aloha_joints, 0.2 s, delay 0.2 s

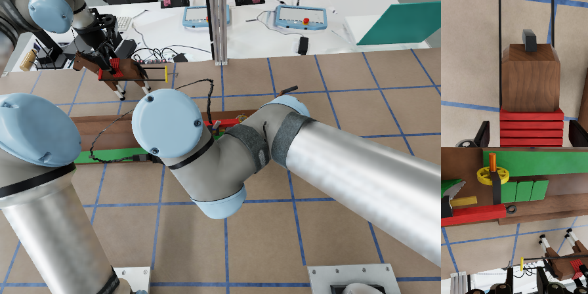R joints 128 -75 101 -157 -99 -147, 513 135 286, 60 27 -76, -12 96 25, 27. L joints -78 -140 -42 -86 91 95, 834 426 169, 0 0 -100, -99 -13 0, 82. Camera 219 -14 696, 41 3 -91, -2 -100 -5
[-1.355, -2.447, -0.741, -1.504, 1.580, 1.651, 0.93, 2.225, -1.301, 1.765, -2.742, -1.728, -2.573, 0.31]

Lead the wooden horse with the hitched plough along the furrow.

[-1.354, -2.450, -0.760, -1.486, 1.580, 1.652, 0.93, 2.225, -1.301, 1.765, -2.742, -1.728, -2.573, 0.30]
